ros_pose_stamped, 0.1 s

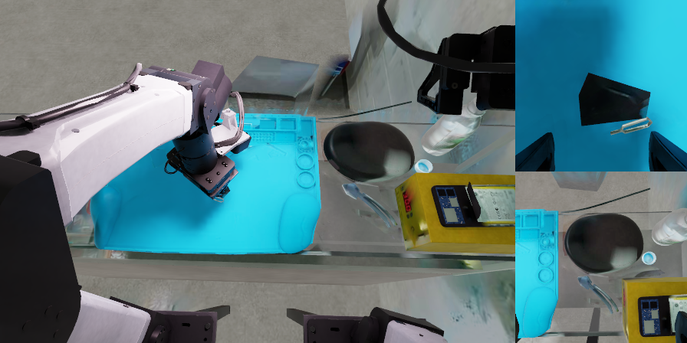R 275 -225 303, 46 1 -89, -1 -100 -2, 98. L 270 107 43, -3 1 -100, -61 -79 1, 62. Camera 64 5 550, 41 1 -91, 3 -100 0
right_pose: {position: {x: 0.2752, y: -0.2251, z: 0.3026}, orientation: {x: -0.971, y: 0.009, z: -0.238, w: 0.009}}
right_gripper: {position: 0.0982}
left_pose: {position: {x: 0.2700, y: 0.1074, z: 0.0432}, orientation: {x: -0.946, y: 0.324, z: 0.018, w: 0.001}}
left_gripper: {position: 0.0621}

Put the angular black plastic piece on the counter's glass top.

right_pose: {position: {x: 0.2751, y: -0.2250, z: 0.3026}, orientation: {x: -0.971, y: 0.009, z: -0.238, w: 0.009}}
left_pose: {position: {x: 0.2709, y: 0.0949, z: 0.0522}, orientation: {x: -0.947, y: 0.322, z: 0.001, w: 0.006}}
left_gripper: {position: 0.0624}
